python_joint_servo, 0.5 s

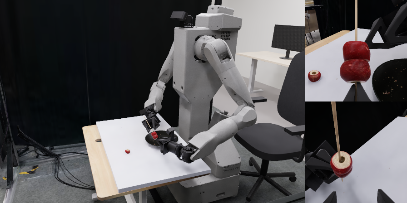R joints -20 -21 65 96 -57 -8 5, 424 249 119, 33 94 -13, 77 -34 -53, 40. L joints -20 32 13 -88 34 -15 78, 419 349 99, 42 -91 -1, -91 -42 -1, 1. Camera 872 1497 780, -32 -88 -34, -94 34 0
right.servo_j([-0.341, -0.367, 1.136, 1.683, -1.003, -0.135, 0.094])
right.gripper.move(0.040)
left.servo_j([-0.342, 0.551, 0.227, -1.532, 0.602, -0.258, 1.354])
left.gripper.move(0.001)

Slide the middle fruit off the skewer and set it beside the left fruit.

right.servo_j([-0.313, -0.319, 1.133, 1.658, -1.030, -0.085, 0.114])
right.gripper.move(0.041)
left.gripper.move(0.000)
